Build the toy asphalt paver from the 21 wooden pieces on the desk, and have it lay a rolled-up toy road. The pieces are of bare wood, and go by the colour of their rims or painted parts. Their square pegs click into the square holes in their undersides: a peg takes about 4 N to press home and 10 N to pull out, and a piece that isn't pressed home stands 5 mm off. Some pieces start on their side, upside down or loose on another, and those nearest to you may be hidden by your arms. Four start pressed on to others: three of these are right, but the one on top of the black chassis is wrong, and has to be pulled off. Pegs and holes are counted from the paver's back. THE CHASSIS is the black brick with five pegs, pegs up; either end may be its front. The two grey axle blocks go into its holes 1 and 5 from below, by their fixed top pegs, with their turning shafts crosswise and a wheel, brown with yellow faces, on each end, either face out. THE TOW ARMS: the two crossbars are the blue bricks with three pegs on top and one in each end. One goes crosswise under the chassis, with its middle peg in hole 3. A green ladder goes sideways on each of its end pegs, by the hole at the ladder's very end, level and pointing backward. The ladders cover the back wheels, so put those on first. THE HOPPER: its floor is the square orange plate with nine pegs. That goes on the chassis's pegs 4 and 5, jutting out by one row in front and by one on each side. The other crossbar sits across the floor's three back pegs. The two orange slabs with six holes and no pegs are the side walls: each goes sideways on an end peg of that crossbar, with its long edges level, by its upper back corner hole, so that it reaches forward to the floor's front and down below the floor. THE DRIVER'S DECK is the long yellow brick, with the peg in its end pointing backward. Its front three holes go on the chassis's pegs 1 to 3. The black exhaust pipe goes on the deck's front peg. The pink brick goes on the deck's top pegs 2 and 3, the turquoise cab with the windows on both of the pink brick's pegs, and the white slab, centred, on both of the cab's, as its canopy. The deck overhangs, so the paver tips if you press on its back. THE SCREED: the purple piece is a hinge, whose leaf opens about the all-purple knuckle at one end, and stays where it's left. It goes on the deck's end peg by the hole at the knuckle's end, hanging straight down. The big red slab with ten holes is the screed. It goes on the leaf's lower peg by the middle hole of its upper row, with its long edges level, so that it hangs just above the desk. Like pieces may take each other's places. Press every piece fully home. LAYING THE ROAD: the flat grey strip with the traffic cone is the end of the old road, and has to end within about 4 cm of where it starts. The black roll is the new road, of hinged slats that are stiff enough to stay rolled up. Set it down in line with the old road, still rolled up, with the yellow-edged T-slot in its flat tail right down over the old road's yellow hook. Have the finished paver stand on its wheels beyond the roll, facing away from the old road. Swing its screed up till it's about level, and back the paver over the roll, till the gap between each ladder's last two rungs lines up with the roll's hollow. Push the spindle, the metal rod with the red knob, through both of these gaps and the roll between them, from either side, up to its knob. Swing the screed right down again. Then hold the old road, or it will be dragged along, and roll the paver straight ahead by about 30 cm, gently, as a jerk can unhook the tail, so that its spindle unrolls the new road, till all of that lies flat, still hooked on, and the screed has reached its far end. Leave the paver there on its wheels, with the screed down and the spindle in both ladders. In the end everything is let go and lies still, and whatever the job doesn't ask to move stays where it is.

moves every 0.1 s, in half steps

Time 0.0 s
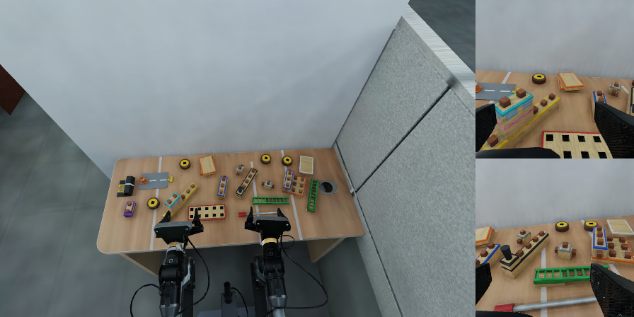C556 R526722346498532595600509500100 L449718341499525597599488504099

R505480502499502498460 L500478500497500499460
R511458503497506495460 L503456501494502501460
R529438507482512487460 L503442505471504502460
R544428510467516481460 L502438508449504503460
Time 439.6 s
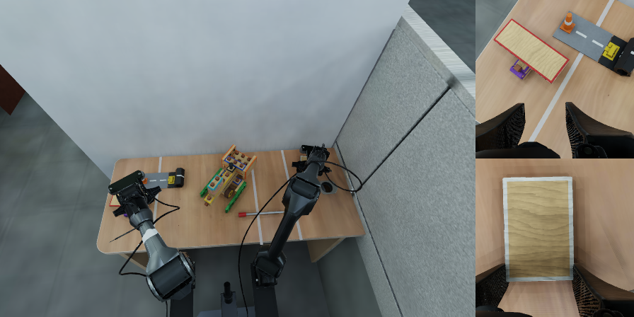C556 R582754405504597524598501481063 L410713348477591533581499559042

R500454500
R482430471504504498490
R466416441507510496490
R449420414509514495490
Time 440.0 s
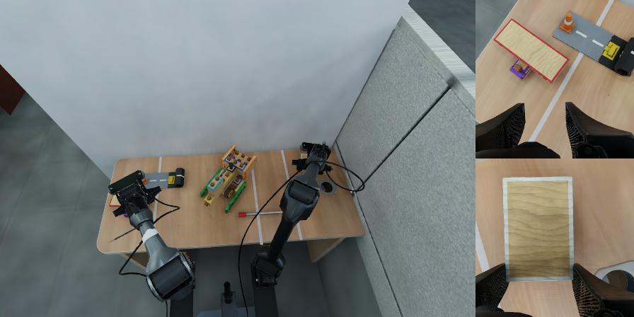C556 R580744401505597525598501479063 L410713348477591533581499559042

R440430403510514497490
R439436401511514496490
R439438401511514496490
R439438401511516496490
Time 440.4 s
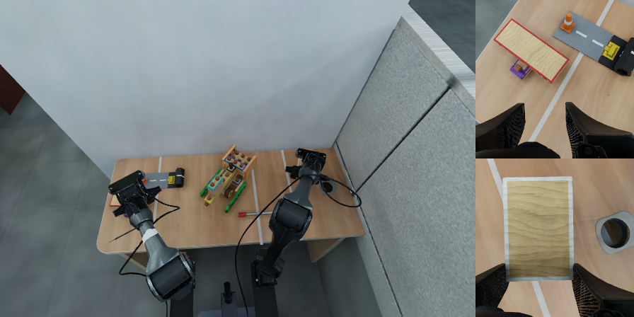C556 R570731384509595529596500471063 L410713348477591533581499559042

R439438401511516496490
R438438399510516497490
R437440393508516498490
R449452410504514500490
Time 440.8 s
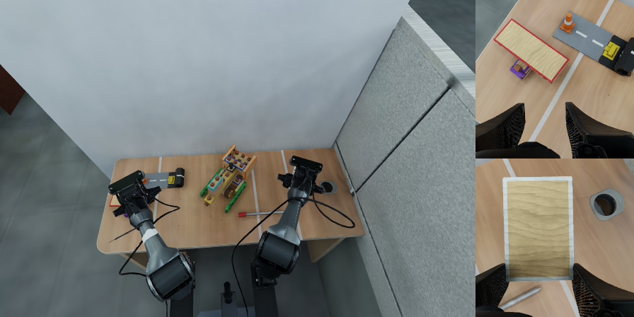C556 R558717366515592536593500462063 L410713348477591533581499559042

R458466427502510499490
R477486458
R489500479
R498508492
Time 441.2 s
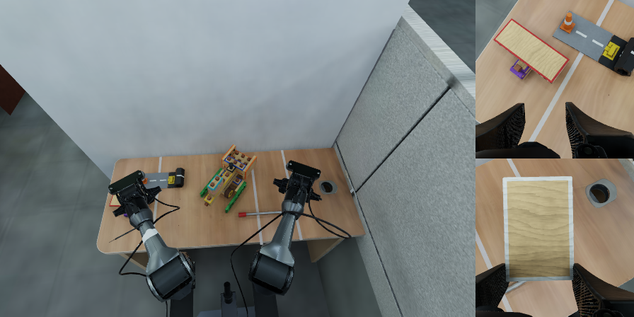C556 R554712359516592537591500459063 L410713348477591533581499559042

R498510496
R498510496
R499510498
R501506497
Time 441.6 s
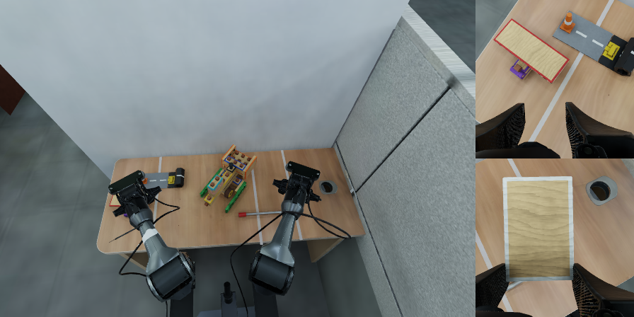C556 R554713359516592536591500459063 L410713348477591533581499559042

hold
hold
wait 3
R492476502508496498490 L483490489502506504500
R483450502513492495490 L467480477502512508500
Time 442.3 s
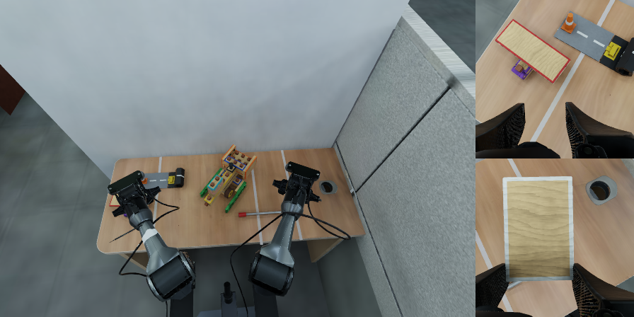C556 R554713359516592536591500459063 L409713348476591533581500559042

R446430502517478493490 L438462456504524516500
R413418504519464494490 L424448444506534519500
R377440501516450496490 L430448447506534519500
R358468498511442496490 L445454457507532517500
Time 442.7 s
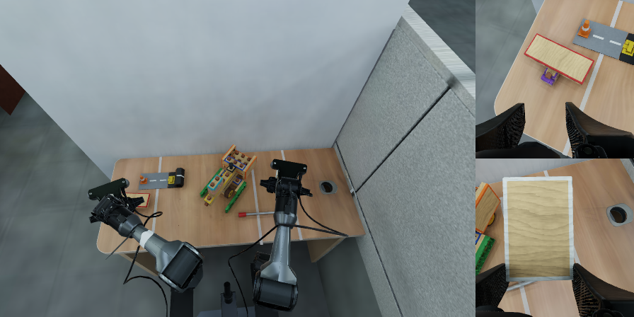C556 R542702359512587548597500477063 L397707339473589537588506548042

R348488496507438496490 L472474479505520509500
R346498493505436497490 L489488492504512503500
R346500493505438497490
R345498495506438499490
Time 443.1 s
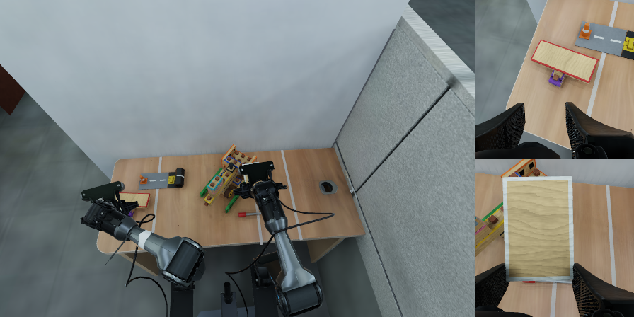C556 R512701358492584553598498519063 L394703336473587541591509540042

R345498500508438498490
R344498503508436498490
R341494505508436498490
R336492505508434498490
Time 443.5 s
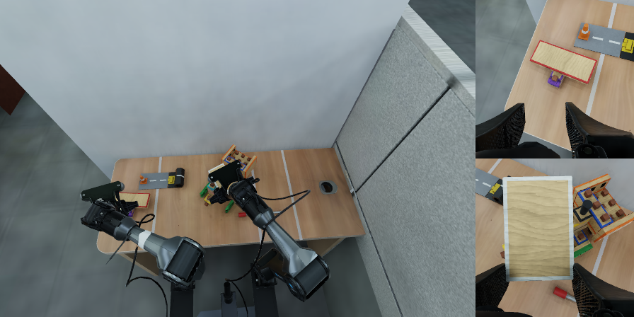C556 R490702358477584550587495548063 L394703336474587542591508540042

R335490503511434499490
R334490499509432500490
R333490498509432500490
R333490498509432500490
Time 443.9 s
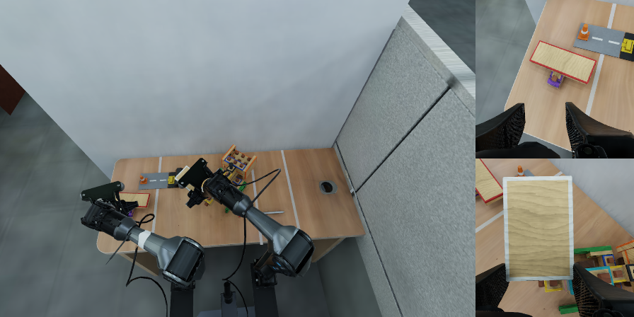C556 R461702358460583540560490580063 L394703336474587542591508540042

R338506495505434497490
R343524496502436495490
R386572496492452486490
R423612496484466479490
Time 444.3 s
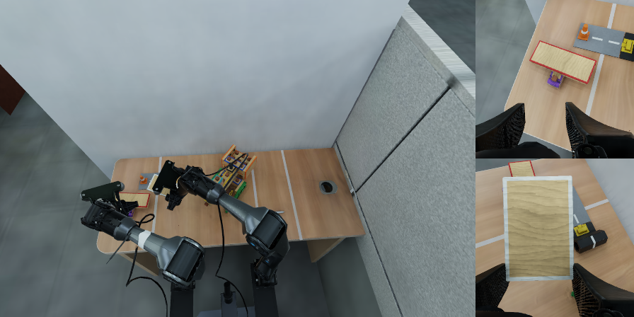C556 R440707357454585527532488594063 L394703336474587542591508540042

R454640495479478475490
R466648496478484473490
R470646498478486473490
R471648497478486473490
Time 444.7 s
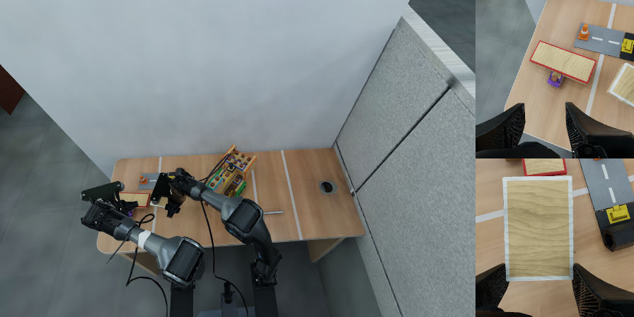C556 R435735357470595510520496598063 L394703336474587542591508540042

R476622497485490481490
R482596496491494491490
R486550499
R488520500
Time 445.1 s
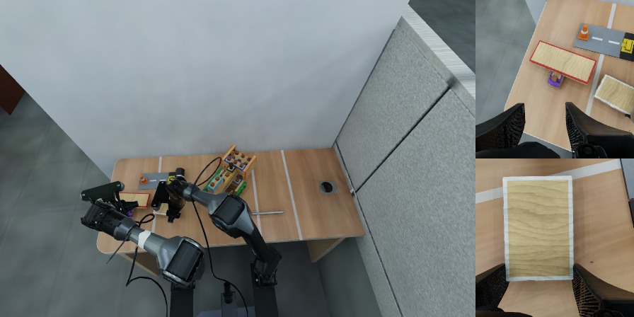C556 R433750357476597504517500599063 L394703336474587542591508540042

R492506498
R495502496
R496502497
hold
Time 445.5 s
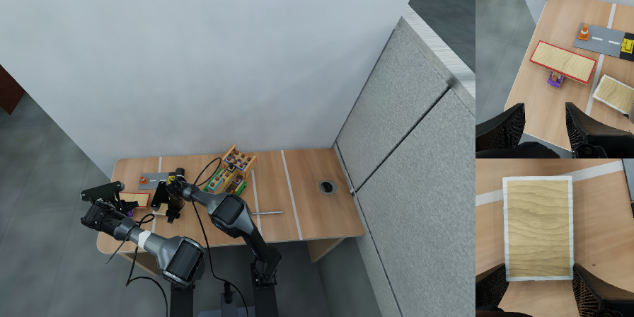C556 R433751356475597504517501599063 L394703336474587542591508540042

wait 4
R500504500
R500508500500502500490
R502512499
R502516499498504501490
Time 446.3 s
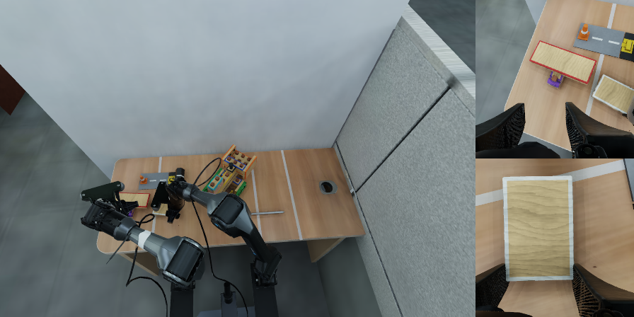C556 R432751357475597504517501599063 L394703336474587542591508540042

R504518498
R505520497
R505520497
R505520497
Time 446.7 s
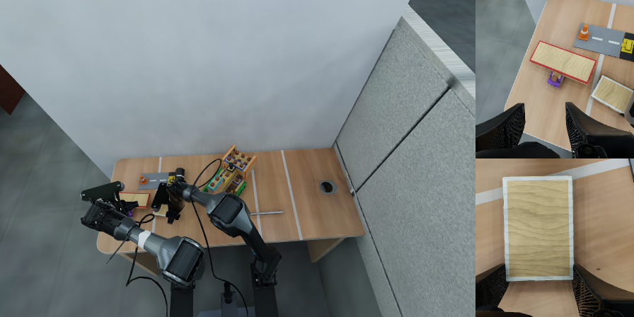C556 R432754356474597503518501598063 L394703336474587542591508540042

R505518497
R505518497
R505516497
R500500500500500500490
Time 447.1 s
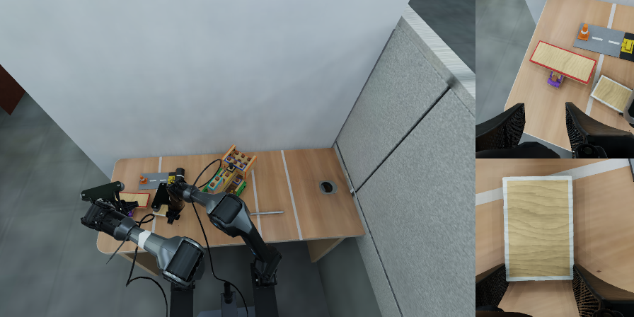C556 R432754357474596504518501598063 L394703336474587542591508540042

hold
hold
hold
R502502499500500500523 L497510504503484489525
R500502500500500500523 L496520505505468477525
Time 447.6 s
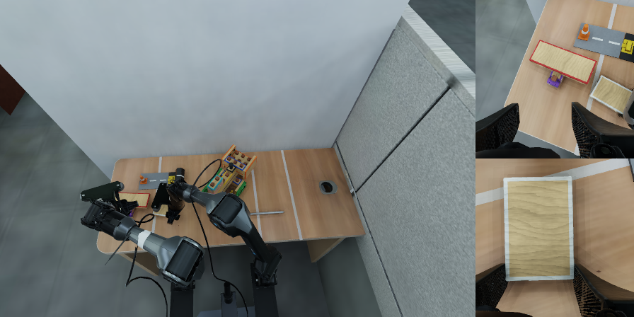C556 R432754357474596504518501598066 L394703336474587542591507541053

R500502500500500500519 L490538507512438455513
L490550510517418439500
R508478498 L489558513518404429500
R514454497 L490558515521400425500
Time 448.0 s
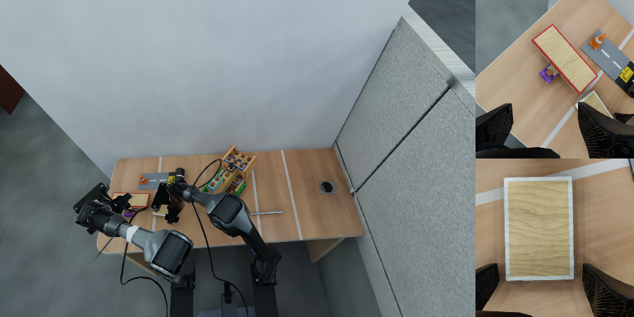C556 R432754357474596504518501598085 L392711338484590540567480572066

R530414504505502504500 L490556515520400423500
R543380513509506509500 L490556515520400423500
R557364530515510515500 L491556516520400423500
R567364539516514516500 L491556516520400423500
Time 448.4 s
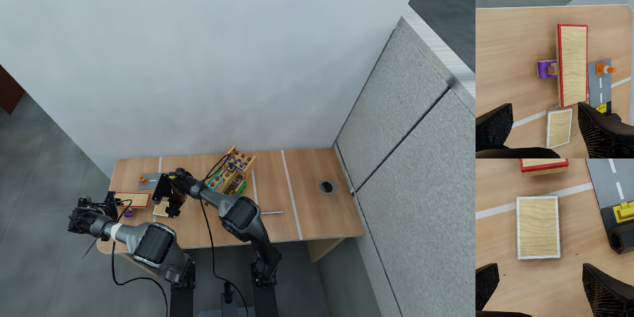C556 R435737358468594508520498598085 L389721339499590544505456590066

R570372541518514516500 L492560515520400423500
R572374541518514517500 L491562516519400421500
R573374542518512517500 L489560517518398424500
R573374542518514517500 L486560517518398424500
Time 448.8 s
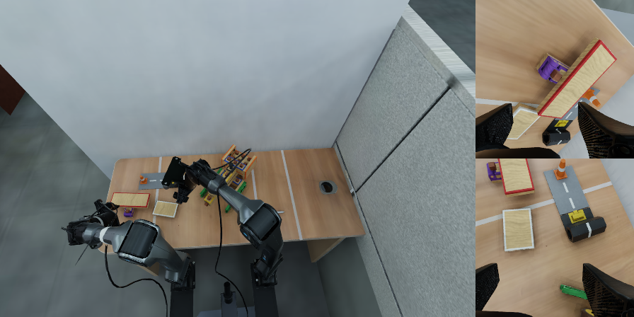C556 R447713366458588522529490595085 L387731342509582557433463564066

R587398555517516514500 L485560515518398424500
R599418565514518513500 L485560515518398424500
R614452577511520508500 L488552511515414435500
R621474580507520505500 L491542509513432448500
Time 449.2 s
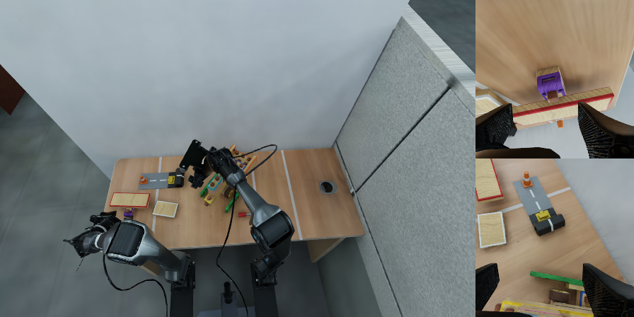C556 R460702376455583532539486591085 L385740344506574567403488522066

R622486582506520503500 L496526505506458469500
R623492579505520502500 L501514502503480485500
R622500577503520501500 L504508500501492493500
R621508580501518502500 L506506499500496496500
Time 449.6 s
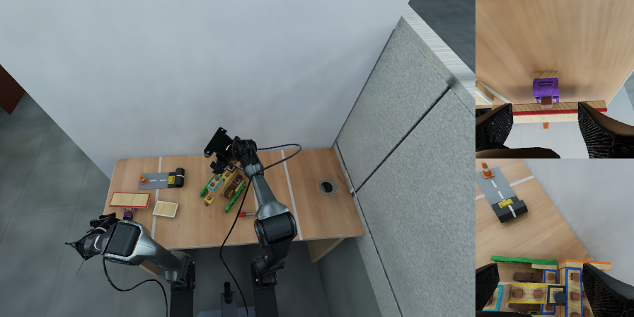C556 R483701392459581541551483584085 L384742345503571570400499506066

R612536576492512502500 L508506498
R604558571483508502500 L508506498
R596578564477504503500 L506506499
R592588561472502504500 L504502498
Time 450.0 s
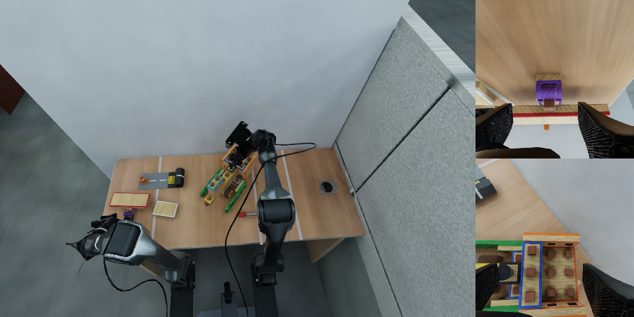C556 R501711404460584536556491582085 L385743345504571570400501505066

R576576548477500503500
R560560536480498504500
R535532518488498502500
R515510506495498503500
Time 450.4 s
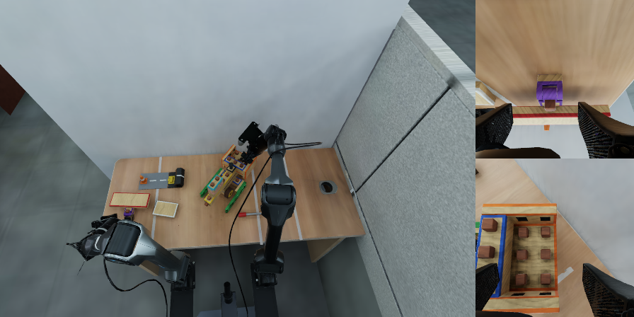C556 R510721410459587527556501583085 L385743345504571570400501504066

R504498498
R501494497
R504494498
R504494498
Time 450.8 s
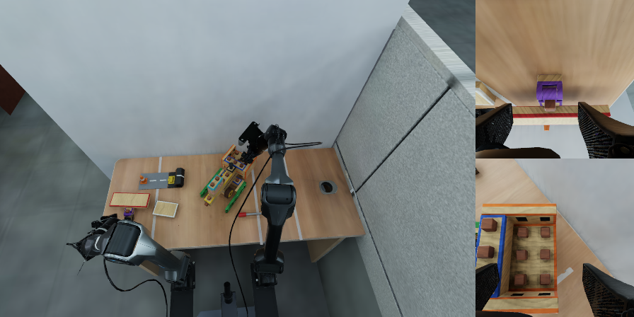C556 R510721410458587527556501583085 L385743345504571570400501504066

R504496498
hold
hold
hold
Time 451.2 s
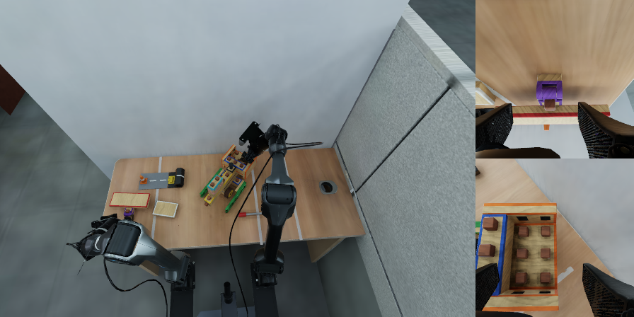C556 R510721410458587527556501583085 L385743345504571570400501504066

hold
hold
R496506505499500498460 L499508510
R493512508501500497460 L496514518
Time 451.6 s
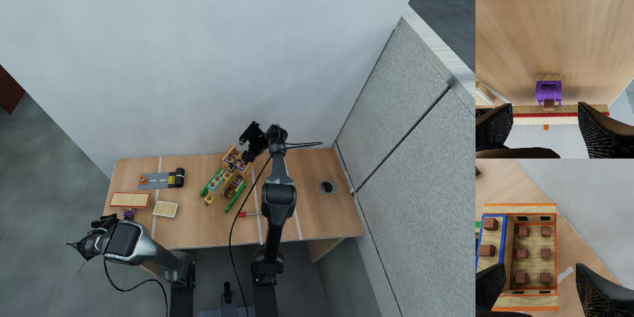C556 R510721410458587527556501583061 L384743345503571570400501504066

R484526513501498497460 L496530534
R481538519501498497474 L498542547
R476548522501498497486 L502542545
R475552521 L502538538
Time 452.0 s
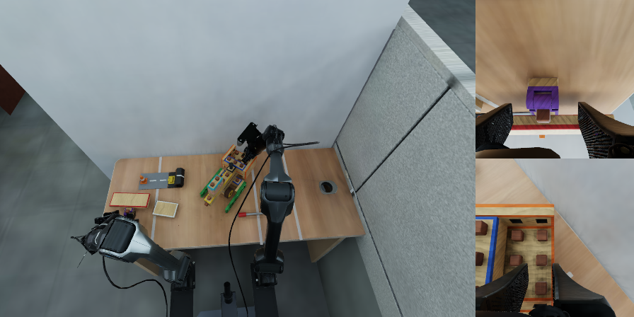C556 R508726413458587527555501583025 L384748351503571570400501503066

R479544516 L503524523
R481538511 L502516512
R487526505 L504510507
R490518503 L505508504
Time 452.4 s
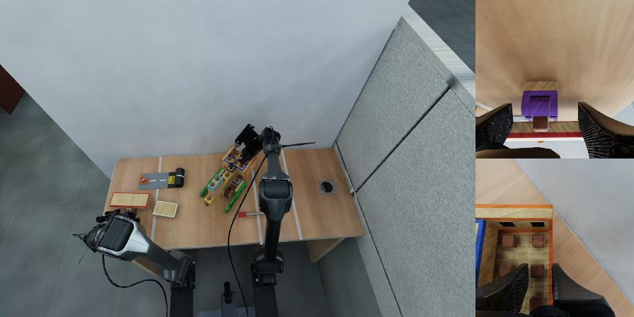C556 R506730414459587527555500584025 L384750352502571570400501502066

R494514501 L505508504
R493512499 L505508504
R493512499 L504506503
R493512499 L501502502
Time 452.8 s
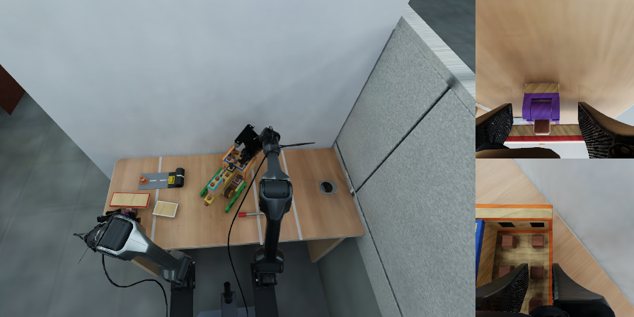C556 R506730415459587527555500584025 L384750353503571570400501504066

R496510500 L501502502
R497506499
hold
hold
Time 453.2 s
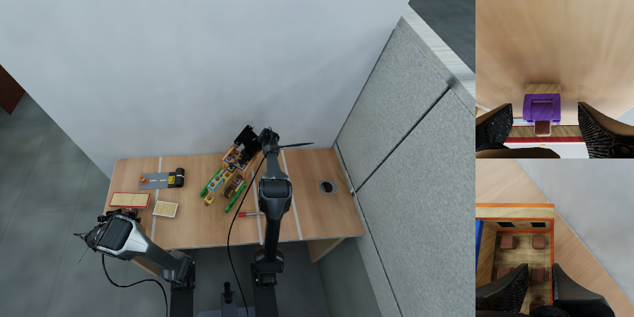C556 R505731414459587527555500584025 L384751353504571570400501504066

hold
hold
R500500500500500500475 L500498500501498502460
R500500500500500500475 L500498500501498502460
R501498502502500499488 L500500500500500500460
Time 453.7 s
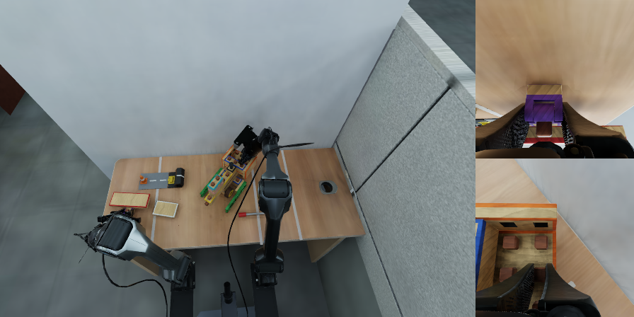C556 R505732414459587527555500584013 L384751353503571570400501503032

R500498500502500499488 L500498500500500500467
R500498500502500499488 L500498500500500500469
L500498500500500500469
L500498500500500500469
hold
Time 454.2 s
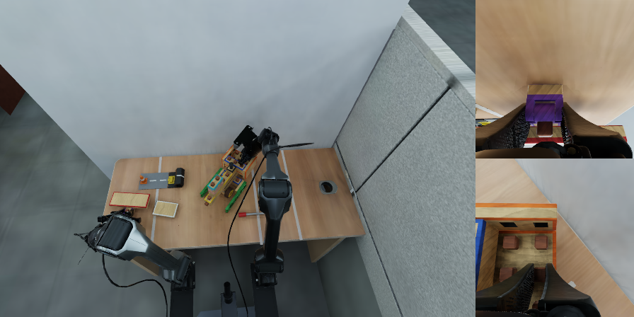C556 R505732414459587527555500584013 L384751353503571570400501503031

hold
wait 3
L499474498
L501448497
L509416479501510511490
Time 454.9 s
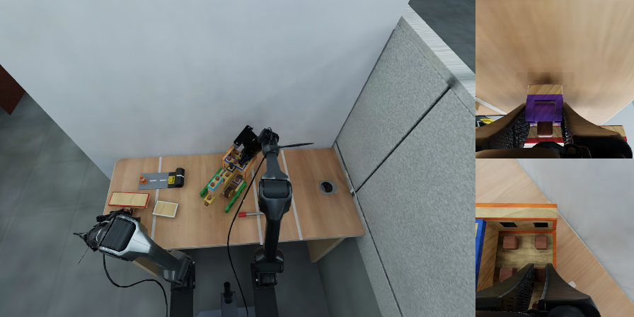C556 R505732414459587527555500584013 L385747352502572569400501503031

L517392461503522519490
L547402477502552542490
L570422499501574561490
L589442518503592576490
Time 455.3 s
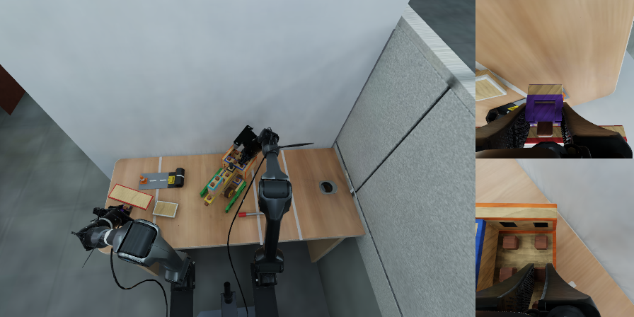C556 R505732414459587527555500584013 L391732350503572569407477529031

L600452521504598579490
L603460514504600579490
L603464510505600581490
L601468502507600580490
